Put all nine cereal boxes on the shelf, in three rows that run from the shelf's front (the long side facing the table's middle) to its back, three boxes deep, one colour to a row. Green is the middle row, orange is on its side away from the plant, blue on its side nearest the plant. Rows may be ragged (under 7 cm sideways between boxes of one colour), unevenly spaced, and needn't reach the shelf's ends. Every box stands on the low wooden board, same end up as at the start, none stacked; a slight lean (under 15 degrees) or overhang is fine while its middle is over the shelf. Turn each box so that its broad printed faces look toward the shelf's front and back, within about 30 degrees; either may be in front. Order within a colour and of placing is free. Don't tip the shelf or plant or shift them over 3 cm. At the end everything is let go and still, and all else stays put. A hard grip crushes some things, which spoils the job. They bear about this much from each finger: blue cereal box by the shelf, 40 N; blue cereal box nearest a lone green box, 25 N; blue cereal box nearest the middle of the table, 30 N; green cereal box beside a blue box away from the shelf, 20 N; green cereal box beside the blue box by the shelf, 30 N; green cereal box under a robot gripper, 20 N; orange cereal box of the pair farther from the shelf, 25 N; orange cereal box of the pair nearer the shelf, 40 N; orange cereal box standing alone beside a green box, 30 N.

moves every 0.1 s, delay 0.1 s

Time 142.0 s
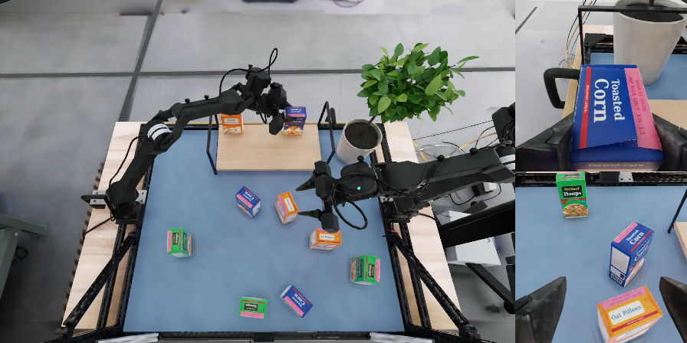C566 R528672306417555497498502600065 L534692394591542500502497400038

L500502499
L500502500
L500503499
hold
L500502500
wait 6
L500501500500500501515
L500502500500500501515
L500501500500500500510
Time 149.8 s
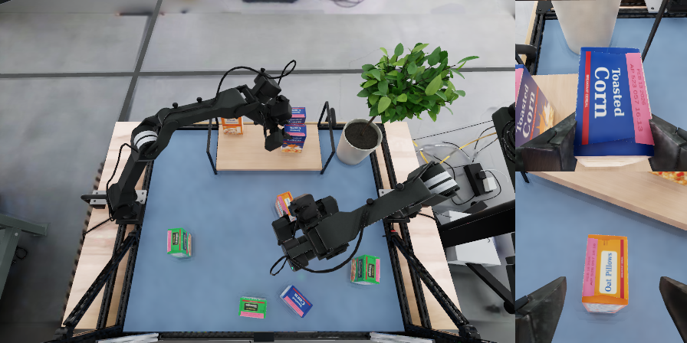C566 R528687307473573563591498541065 L529686371575566496498497400037

L505503508500496500500
L502500502
hold
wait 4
R495511506500501500500 L500506500
R491522513500502500500 L500511500
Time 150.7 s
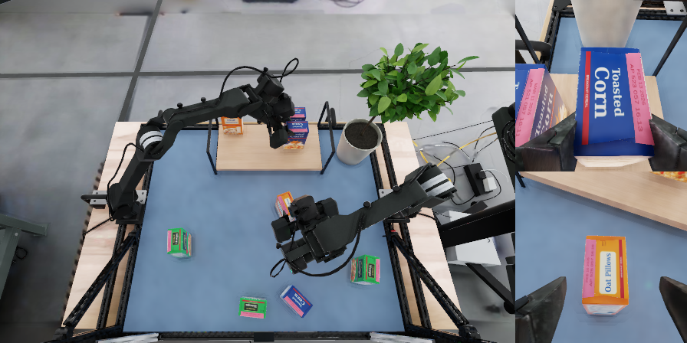C566 R527688307474571565592499539065 L531687374575566500503497400037

R491528516 L501514501
R492528515 L501515501
R495522511 L500512500
R497515507 L500510500
R498507503 L500505500
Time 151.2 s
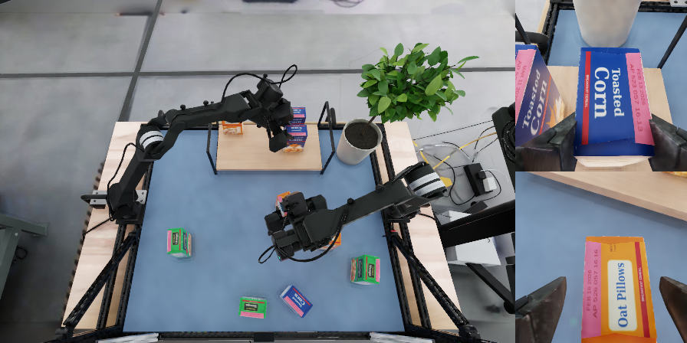C566 R524700314475572565593499538065 L531693374575566500503497400037

R500503501 L500503499
L500503499
L500502499
L500504499
L500503499
L500502500
L500502500
hold
R500500500500500500494 L500501500499499501517
R500501500500500500494 L500501500499499501517
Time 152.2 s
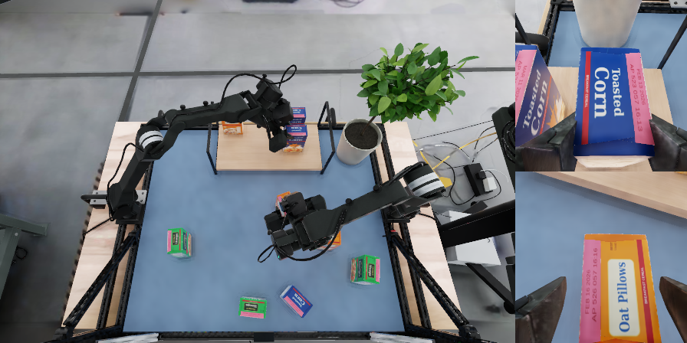C566 R524701314475572565593499538064 L531693374575566500503497400039

R500501500500500500488 L498494499500500500512
R501502500500500500488 L496485500
R500501500500500500488 L490471501
R499500500500500500488 L486463501
R499498500500500500488 L476465492499502503500
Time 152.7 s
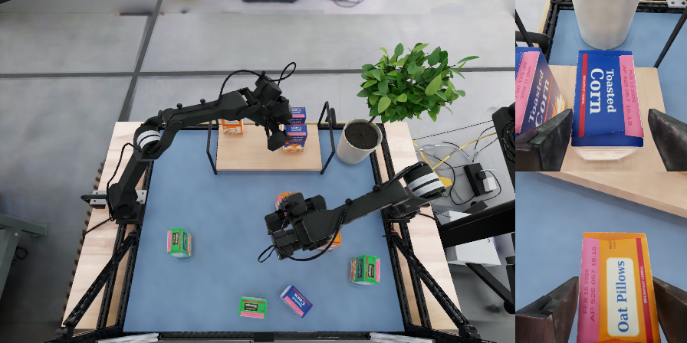C566 R524702314475572565593498538045 L529688374574567500503496400053

R500496500500500500488 L469474483498504506500
R496490506500498500488 L460485474497507508500
R492484513500497500488 L454491469496509510500
R486479521501494500494 L448496462497511510500
R483476524500492501494 L445499459497512510500
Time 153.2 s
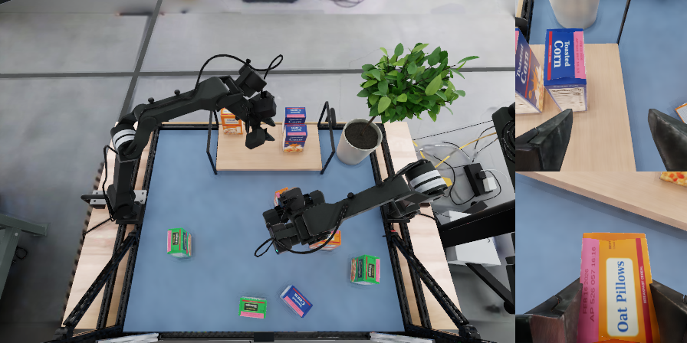C566 R521698317473572564591498540038 L510678363565575489493491401053

R480474529500490500494 L444503456498514509500
R478473533500489500504 L444504455498516509500
R475475537500487499500 L445506453499518507500
R473476539501485498500 L445507453499519505500
R471481541501483497500 L446510451499521502500
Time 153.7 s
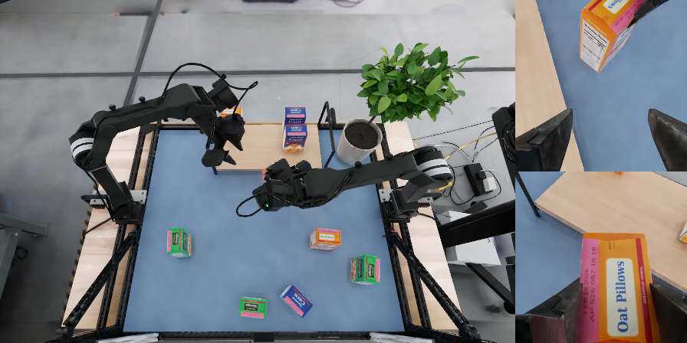C566 R510686333463573557582497557038 L482678340548582470468485407053

R469484543500482497500 L447511450499523501500
R468489543500480497500 L450511449499526499500
R467492542500478497500 L453511449499528497500
R466496540500477498500 L457512450499529495500
R465497539500477499500 L460512452498530494500
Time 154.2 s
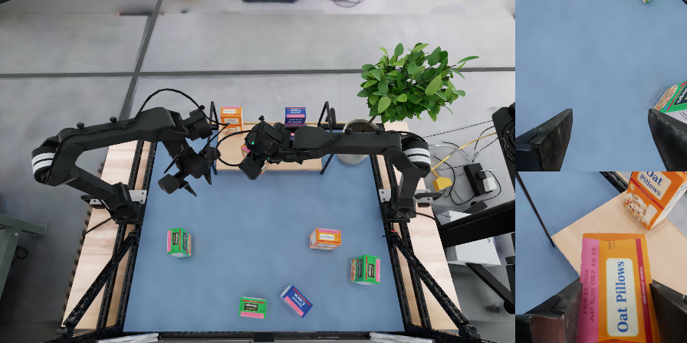C566 R494681354450576541558494581038 L457683314531581450431483430053

R467499537500478501500 L465511456497530492500
R469500534501479502500 L469510458496530491500
R474501529501480504500 L475509464497527491500
R478501524500482505500 L478508469497524492500
R486503517499486505500 L485505479497517494500
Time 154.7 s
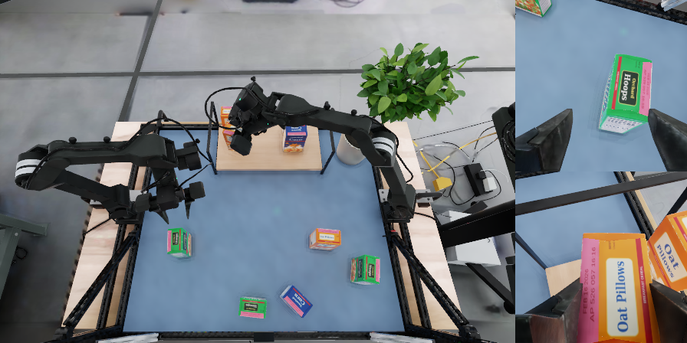C566 R479682370437575519526497597038 L441689293511574434404492474053

R491503512499491504500 L491502487497511496500
R496503505500495502500 L497500494499505498500
R499500502 L499500498
hold
hold
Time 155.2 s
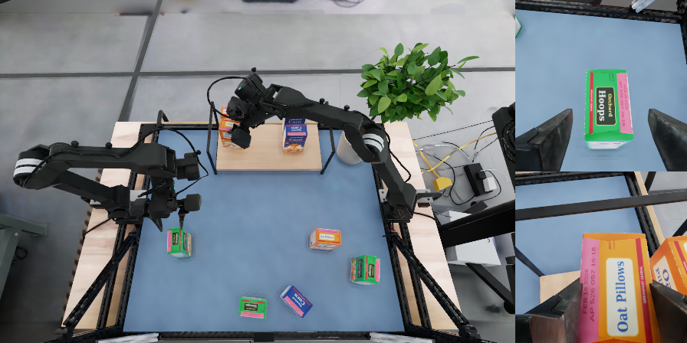C566 R475683375432573511515499599038 L437690288505571430401496488053

R500498501
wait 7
R500507499 L500510493500499500514
R499514500 L500521486500499500514
R500519500 L501528483500500500508
R500519500 L502528484
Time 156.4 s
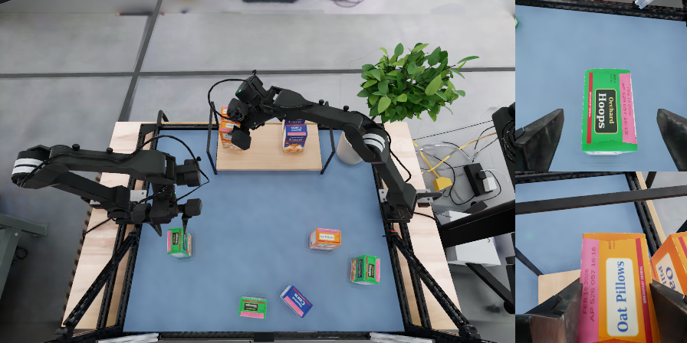C566 R475686375432572511514499599038 L437695285506572431401496487066

R500516500 L502522488
R500511501 L501515492
R500505501 L501507496
R500504500 L500502499
R500504500
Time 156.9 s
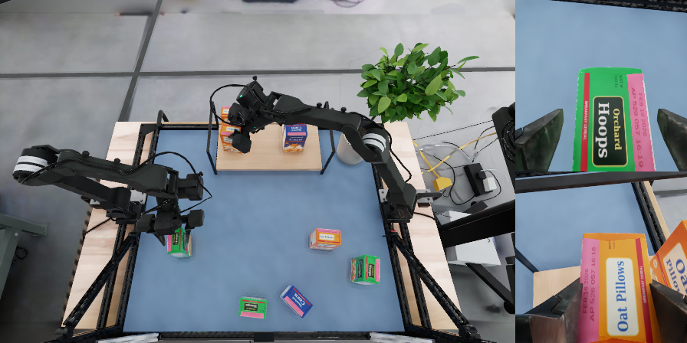C566 R475690374431571511514499599038 L438703281506572431401496487066

R501504501
R500503499
R501505500
R501503500
R501503500
R500502500
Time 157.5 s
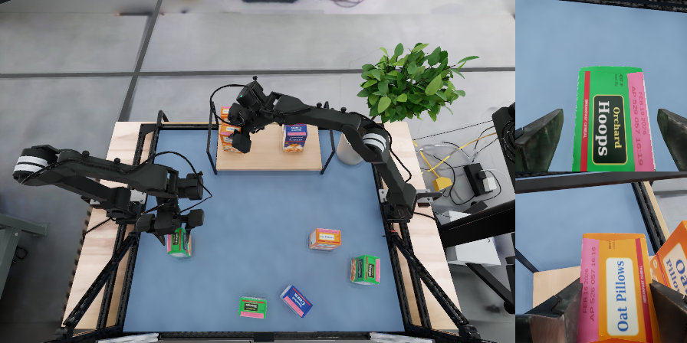C566 R475690374431571511514499599038 L438703281506572431401496487066

R500503500
R500503499
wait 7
R501502500500500499514 L500501500500500500494
R501502500500500499514 L501501499500500500494
R502495500500500500510 L500502500500500500488
R504483500 L500501500500500500488
R509469498 L500501500500499500488
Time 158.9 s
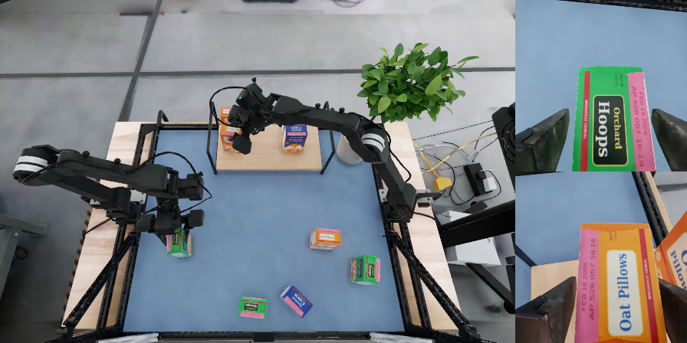C566 R476692374432573511515499599051 L438704281506572431401496487055

R513461497 L500500500500500500488
R519463491501502497500 L500498500500500500488
R524472484502504494500 L500496500500500500488
R531483475502506492500 L511490509499493499488
R535488471501506492500 L522484520499487499488
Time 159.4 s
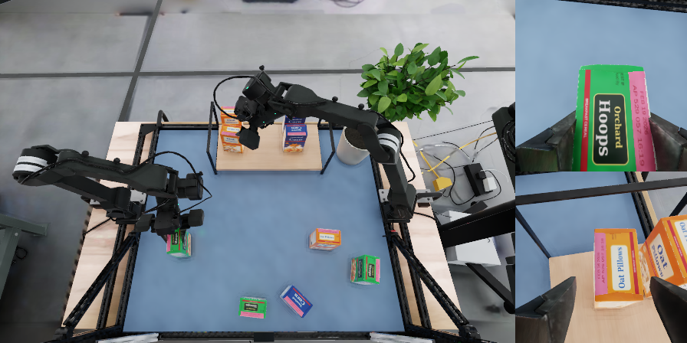C566 R485678370437576514518496598052 L438703281507572431401496486039

R539492465500506492500 L533480532500481499494
R540495463500507493500 L538479539500479500494
R543501459500506494500 L543480547500477500494
R545502457500506495500 L546480552501477499504
R546505455500505496500 L546482554501478499500
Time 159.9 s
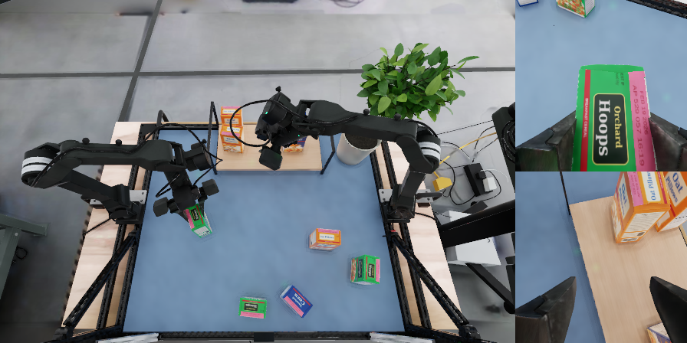C566 R505676352450584521527492596052 L456693299531572437412497453038

R546505453500504497500 L545484556500478500500
R546507452500503499500 L544486557499479500500
R545508451 L543487558498479500500
R544509451 L542488560498480500500
R543509452500499503500 L541489561497480500500
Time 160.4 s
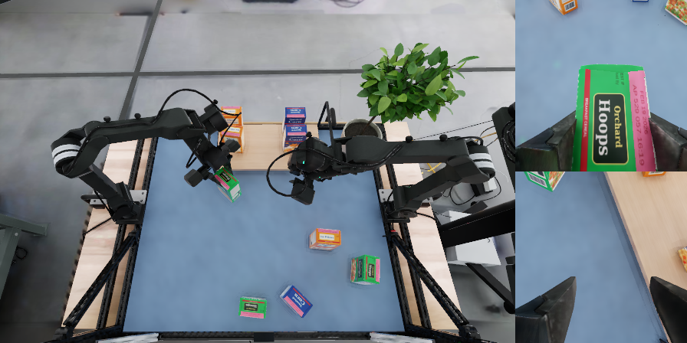C566 R529680328454586524531490595052 L479687328551571453435497424038

R542510453499497504500 L539491562497480499500
R540510453499495504500 L537492562497480499500
R537509454499494505500 L533494565498480499500
R535509457498493506500 L530495567499479500500
R532509460498491505500 L524497566500479500500
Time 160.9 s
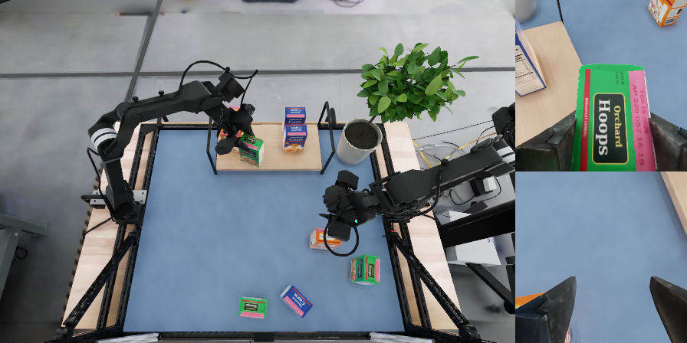C566 R549685305447583520524492597052 L497684360565570471465494407038

R530507463498490505500 L520499565501479500500
R525506468498491505500 L514500559502481500500
R521505473497492504500 L511502552502482501500
R514502481497494503500 L506503537502487501500
R509501487498495502500 L503504525501491501500
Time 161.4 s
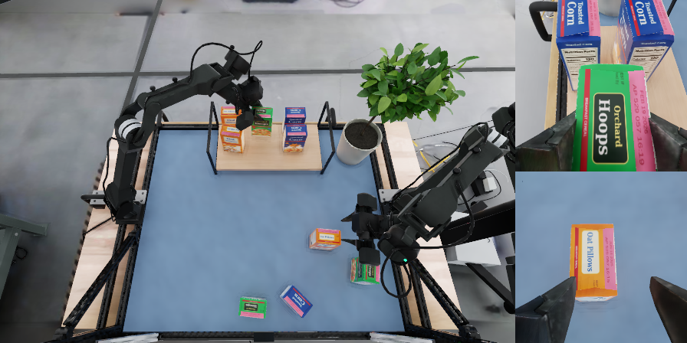C566 R562689289439579509510497599052 L505686389570572495498496400038

R504499494 L501502512500496501500
R501499498 L500500505
R500498500
R500497500
R499498499
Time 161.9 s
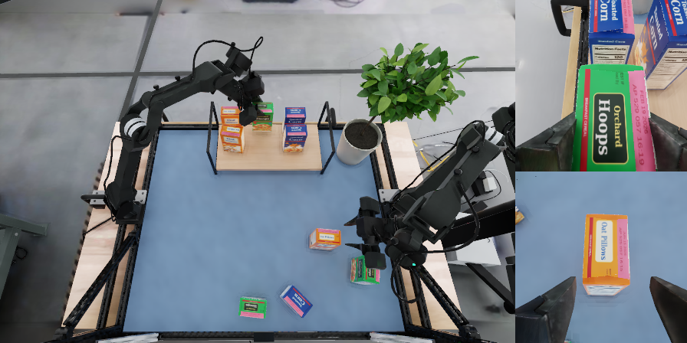C566 R564690287438579506506497600052 L506687394569573500503496400038

R499497499
hold
hold
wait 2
R494509499500501500514 L501506499
R488519498500502500514 L502512498
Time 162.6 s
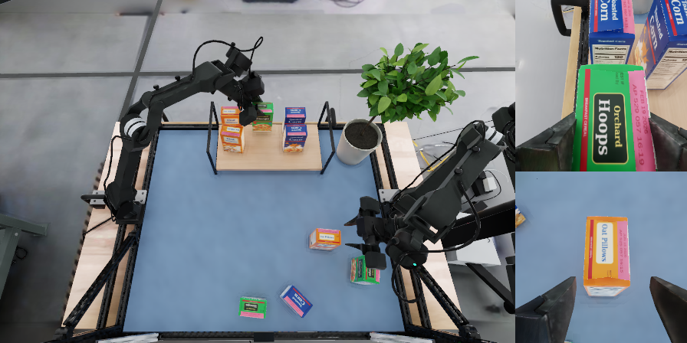C566 R564690287438578506507498600054 L506687394569573500503496400038

R484526500500502500509 L502517499
R484528500 L501518500
R488523501 L500514500
R492515500 L500509501
R496507500 L500507501
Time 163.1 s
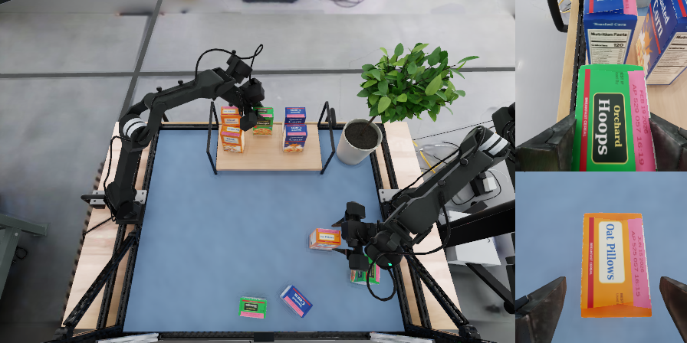C566 R557701287438578507509498600066 L506692393570572500503497400038

R499503500 L500506500
L500505499
L500506499
L500505499
L499505499
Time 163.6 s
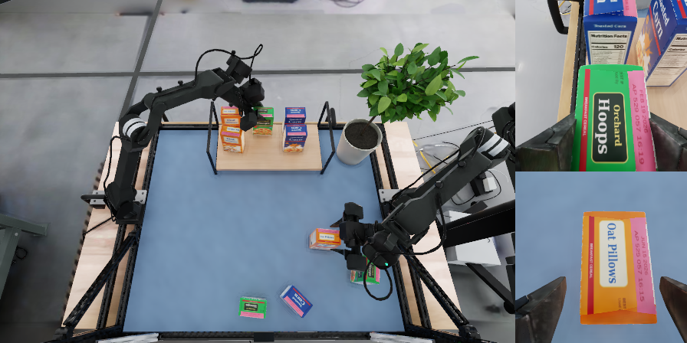C566 R557702287438578507509498600066 L506692393570571500503498400038

L499505500
L500506500
L500505500
L499504500
L500504499
L500505499
L499505500
L499504500
R500501500500500501494 L499504500500500501515
R500501500500500501494 L499504500500500501515
R500501500500500500488 L497498500499500501511
R499501501500500500488 L496485500
R500501500500500500488 L491471500
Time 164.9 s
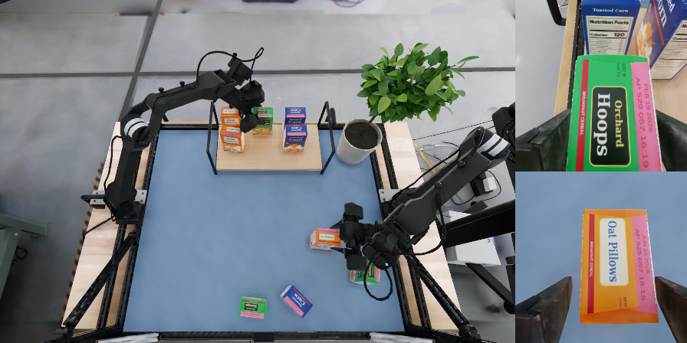C566 R557703287438578507509498600054 L506694393568573499503496400053

R500501500500500500488 L487463500
R500498500500500500488 L485464487500500502500
R500496500500500500488 L485472474498500505500
R493489506500502501488 L487482458495500508500
R487483513500504502488 L487487449494500510500
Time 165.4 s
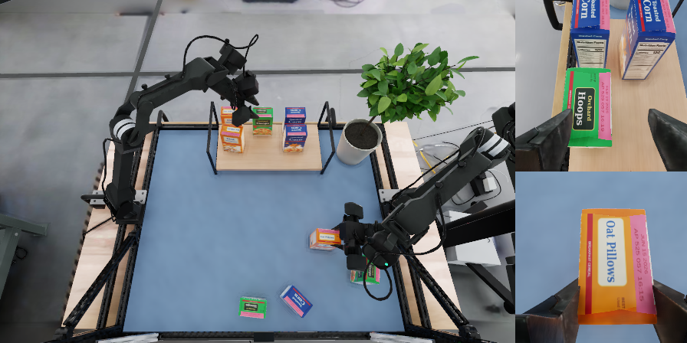C566 R556702287438578507509498600039 L499680386565576497503494400053

R480480520500506502488 L487492441495500511500
R476480525501506502494 L487496436495501512500
R471481531501507501494 L488500432496501513500
R469484534500507499494 L488501430497500512500
R466485536499506499504 L490503429499500511500
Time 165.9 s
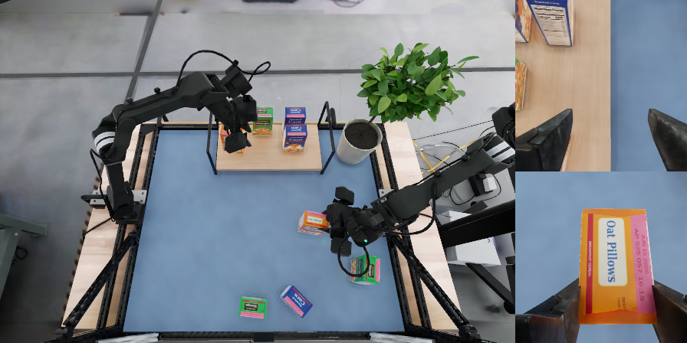C566 R545693299438577514520498598039 L493677355547588490504487401053

R464486538500505499500 L490505429500500510500
R462488540501503499500 L491506429502501508500
R460489540500502499500 L492506429503501507500
R459491541500500499500 L495507430504501505500
R457491541500498499500 L495507430504501503500
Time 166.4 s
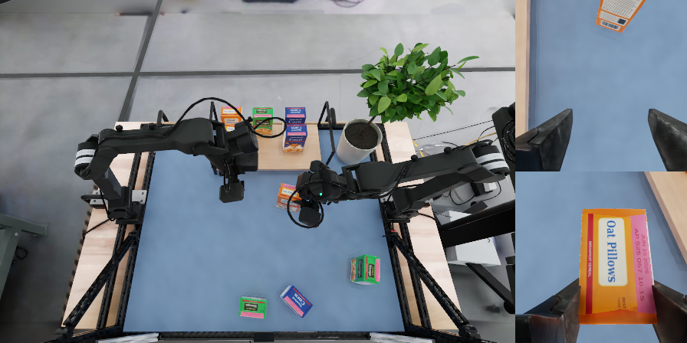C566 R526687318442579518526498596039 L489680319532594493504491401053

R457492540500496499500 L497508429504502501500
R456492538500495500500 L498507429504502499500
R457493537500494501500 L500508429503502497500
R457493536500492501500 L501508430502503495500
R460494533500491501500 L502508430501504494500
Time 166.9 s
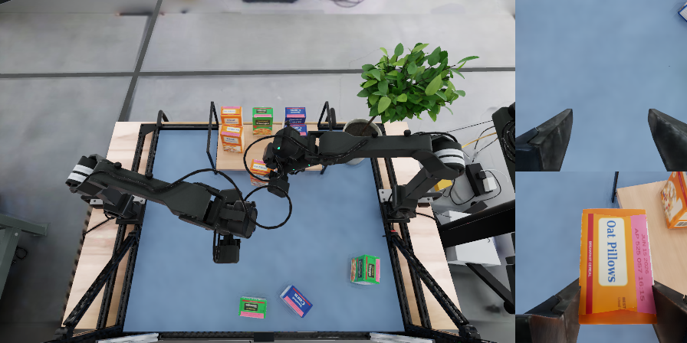C566 R504684337441580513519499598038 L488685283532595499500499400053

R461495531500491501500 L503506432500503493500
R464496528501492502500 L503506436499503493500
R467496526501492503500 L503506439499503492500
R473498522501493502500 L503504448499502493500
R477499518501493502500 L503503454498502493500
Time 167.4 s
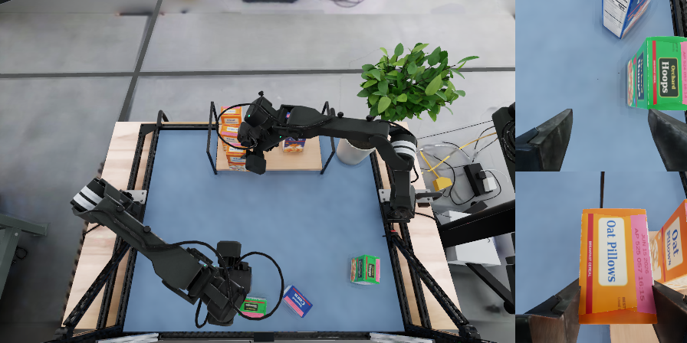C566 R486683352438579504505499600038 L489690250543590498494501400053

R484501512500495501500 L502502469498501495500
R490503508 L502501479499501496500
R495502504 L501499491
R498500501 L501497497
L500497500
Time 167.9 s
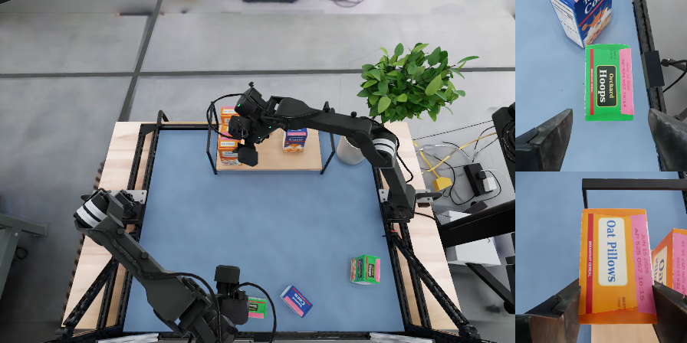C566 R480684356438578500499500600038 L490692238548587496492500400053

L500497500
hold
hold
hold
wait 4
R500507500501500500500 L507509498500499500514
